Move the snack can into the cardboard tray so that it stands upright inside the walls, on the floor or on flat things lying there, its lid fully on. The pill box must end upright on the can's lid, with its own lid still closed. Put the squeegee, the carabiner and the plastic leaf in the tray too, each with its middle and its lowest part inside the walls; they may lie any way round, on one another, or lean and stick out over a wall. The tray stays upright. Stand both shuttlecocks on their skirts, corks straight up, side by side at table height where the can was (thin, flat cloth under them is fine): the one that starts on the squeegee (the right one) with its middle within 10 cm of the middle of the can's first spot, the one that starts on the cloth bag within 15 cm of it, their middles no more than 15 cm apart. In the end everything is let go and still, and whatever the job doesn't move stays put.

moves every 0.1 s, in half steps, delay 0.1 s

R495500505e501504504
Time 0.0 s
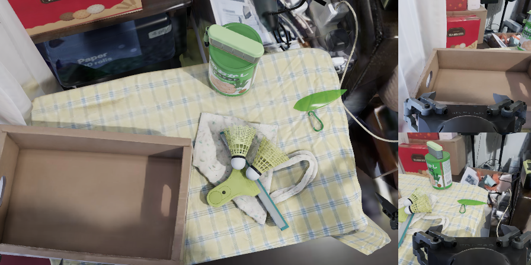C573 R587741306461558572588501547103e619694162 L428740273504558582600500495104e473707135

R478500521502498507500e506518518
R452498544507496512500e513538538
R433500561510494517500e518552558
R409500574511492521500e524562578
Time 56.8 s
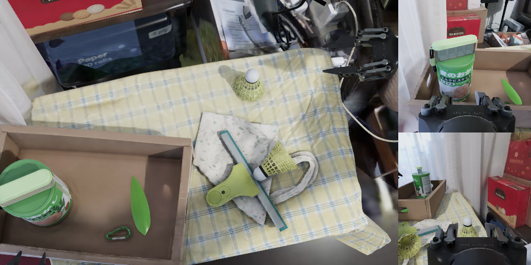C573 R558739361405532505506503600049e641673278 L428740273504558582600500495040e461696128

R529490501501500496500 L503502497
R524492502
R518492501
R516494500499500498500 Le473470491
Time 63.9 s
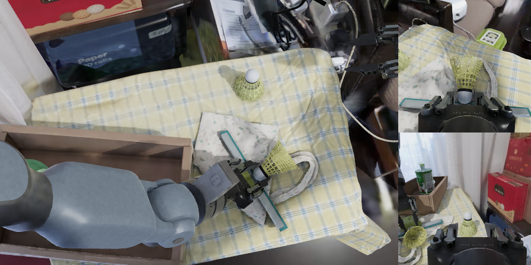C573 R567736361407536504505503600049e643669277 L532769314558572538555500417030e433643279

L500498502500500498491
L500498502502500499491
L500498500500500500491
L500484498
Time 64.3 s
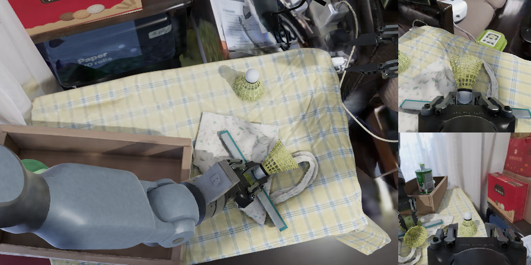C573 R567736361407536504505503600049e643669277 L532769315558572539555500417027e431644278

L502466499
L504434501
L503414497
L504422499e473454475
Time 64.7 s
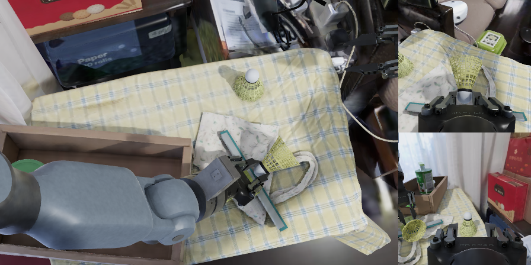C573 R567736361407536504505503600049e643669277 L531761315557572539556500417027e430638276

L505446495e478470480
L503474495
L505488497
hold
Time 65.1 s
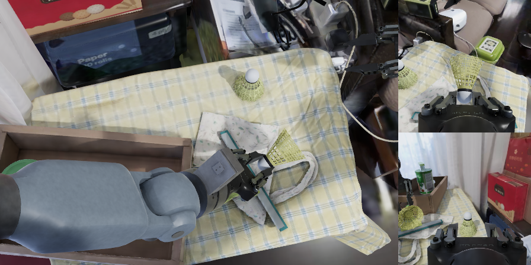C573 R567736361407536504505503600049e643669277 L532752315558572539555500417027e427632273

hold
L498496500504504501490
L498494501508506502490
L494490507513512505490
L493488511516518510490
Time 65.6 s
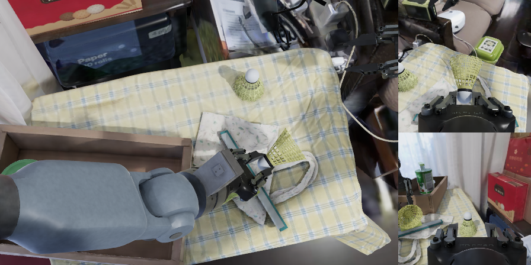C573 R567736361407536504505503600049e643669277 L531751315558571539552504415027e427631273

L492482515522522512490
L489480518526526513490
L485482519527526515490
L487480519527526515490
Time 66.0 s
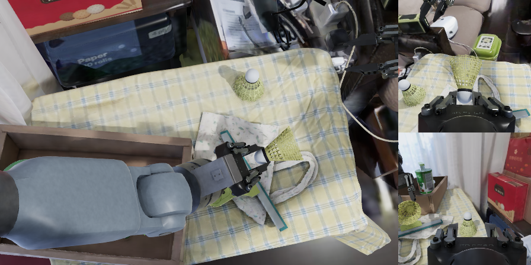C573 R567736361407536504505503600049e643669277 L530747317559570541536522409027e429625272

L486482521527526515490e503480495
L486486523527526515490e501486494
L483492525527524515490
L483494527527524515490
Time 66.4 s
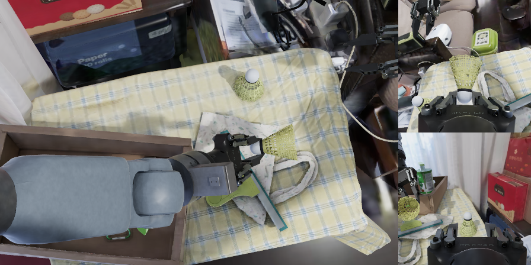C573 R567736361407536504505503600049e643669277 L528744321560568543515542411027e431621272

L485498527527524515490
L482498531527524515490
L482500529527524515490e496502499
L482498531529524516490e492506498
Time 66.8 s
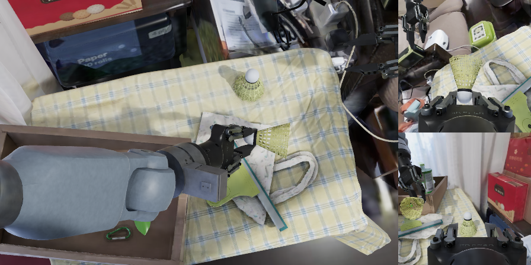C573 R567736361407536504505503600049e643669277 L525744326560566544494559420027e434618272

L482498529527522515490
L483500527527524515490
L482500529529524518490
L481500528527522517490e496504499
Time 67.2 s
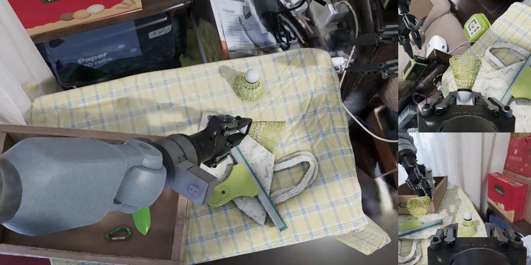C573 R567736361407536504505503600049e643669277 L522744330561564547473572436027e434618273

L482498529527524517490e488508497
L482498529527522515490
L482500529529522518490
L483502525529522518490
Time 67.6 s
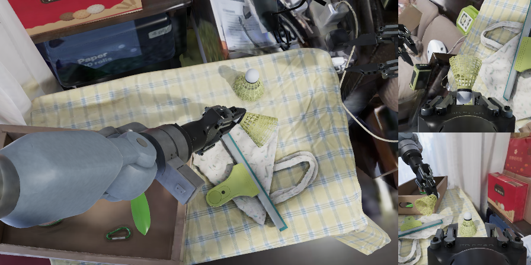C573 R567736361407536504505503600049e643669277 L519744335562562548455578457027e434619273

L482498529529522518490e496508501
L482500529529522518490e488510499
L482500529527522517490
L483500525527522517490
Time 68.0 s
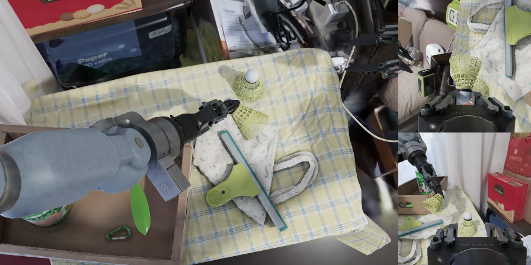C573 R567736361407536504505503600049e643669277 L515744340562560551440578482027e435619274

L482498529528522519490e500506502
L483498527528522519490e492510500
L482498529529520518490
L483500527529520518490
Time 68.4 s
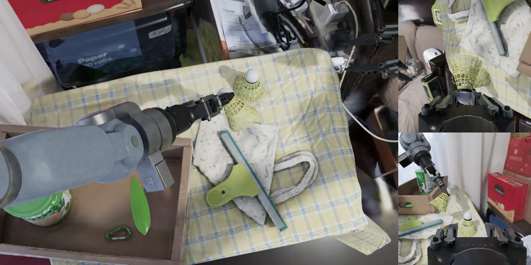C573 R567736361407536504505503600049e643669277 L512743345563558552429570508027e436620274

L483502525528522519490
L483502525528522519490e497510503
L483504525528520519490e489516501
L483504527526518519490
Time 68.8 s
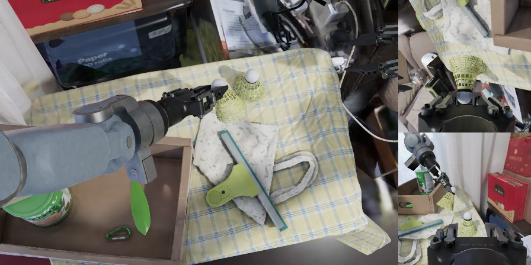C573 R567736361407536504505503600049e643669277 L509744350563556554423555533027e438621276

L487510519526520519490
L487516517528522519490e500522508
L489524512528520521490e492530506
L490524516528518519490
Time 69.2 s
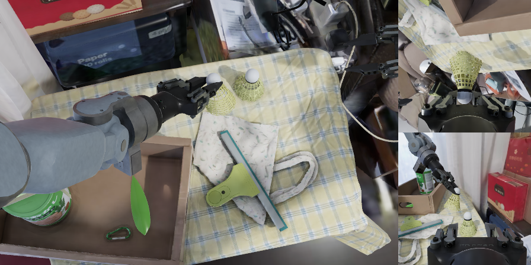C573 R567736361407536504505503600049e643669277 L507746353564554555423535554027e439624277

L495524513528520519490
L491530512528518521490e505530512
L493532513520514518490e490536506
L497528512514510510490
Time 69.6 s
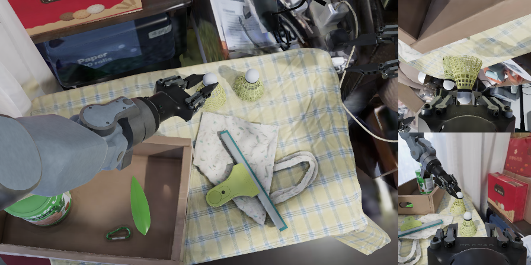C573 R567736361407536504505503600049e643669277 L506751356564552557428513568027e441629280

L499522512513508507490
L499522506509506506490e482530499
L497520503503504503490e467530492
L497512505
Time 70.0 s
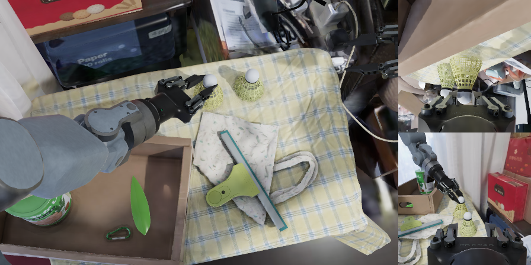C573 R567736361407536504505503600049e643669277 L505756357564551557432504573027e439635281

L500510506502500500490
L503512503503502503490e473524491
L504510501e463526484
L497506503
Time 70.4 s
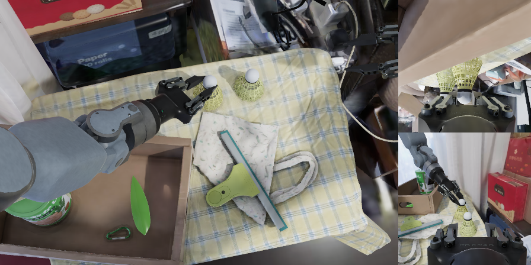C573 R567736361407536504505503600049e643669277 L506758358564551557432502574027e435639279

L499506504
L500506502e482516491
Le482512491
hold
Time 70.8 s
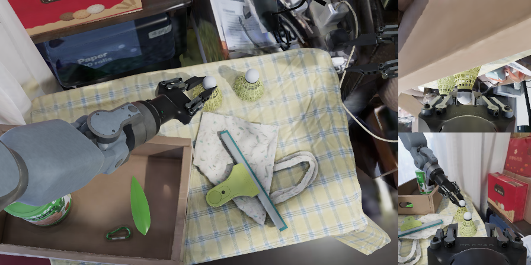C573 R567736361407536504505503600049e643669277 L505760358564551558432502573027e431642278

hold
hold
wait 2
L500500498500500500524
L500500498500500500524
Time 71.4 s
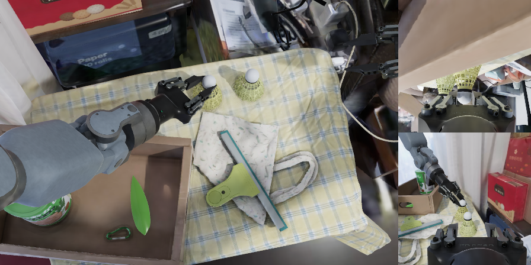C573 R567736361407536504505503600049e643669277 L505759358564550558432502573028e430643277

L500500498500500500519
L500500498500500500505
hold
hold
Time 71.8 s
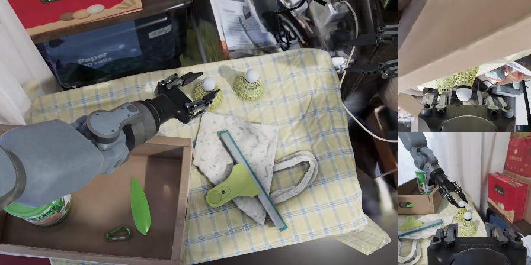C573 R567736361407536504505503600049e643669277 L505759358564551558432502573049e430642277

hold
L491484494
L483470485
L473440477e450456461
L469420469e439442446
L480422481500500498507
